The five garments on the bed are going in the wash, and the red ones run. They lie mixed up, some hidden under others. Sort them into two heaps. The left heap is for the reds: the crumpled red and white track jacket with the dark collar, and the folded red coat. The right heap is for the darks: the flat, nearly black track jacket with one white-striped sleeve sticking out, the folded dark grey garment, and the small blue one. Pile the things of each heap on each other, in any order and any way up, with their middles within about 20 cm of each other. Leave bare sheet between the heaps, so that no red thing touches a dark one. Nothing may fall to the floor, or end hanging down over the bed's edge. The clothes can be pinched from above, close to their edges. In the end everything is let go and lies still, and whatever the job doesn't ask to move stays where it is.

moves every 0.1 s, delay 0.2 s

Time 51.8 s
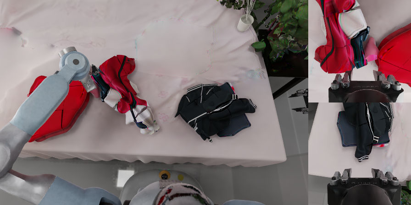C570 R646700324494596526477474594049e635620217 L409721360483593532417504444050e390642253

L431535462493489498500e483515472
L446533465493491497500e486515477
L460529470494493497500e490513482
L473522477496495497500e493510486
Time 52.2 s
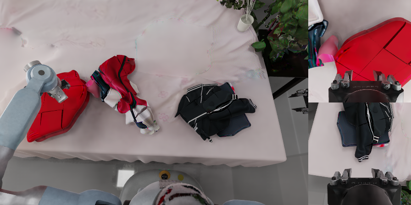C570 R646700324494596526477474594049e635620217 L385733346481596522426501433050e384647243

L486513486498497498500e496506491
L495505495e498503497
hold
hold
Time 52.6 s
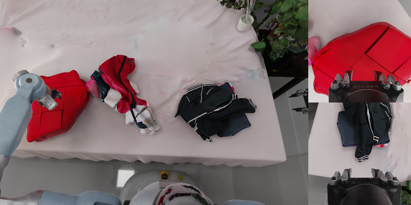C570 R646700324494596526477474594049e635620217 L377739339483597517429500429050e382650238

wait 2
L499502500
L498503501
L498503502
L498503502
L498503502
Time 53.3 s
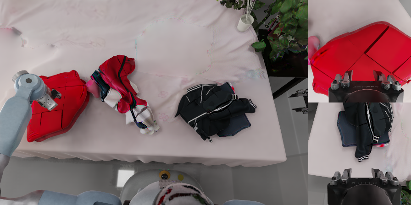C570 R646700324494596526477474594049e635620217 L377740340483597517429500429050e382650239

L498503502e503494504
L498503502e503493504
L497503501
L497503501
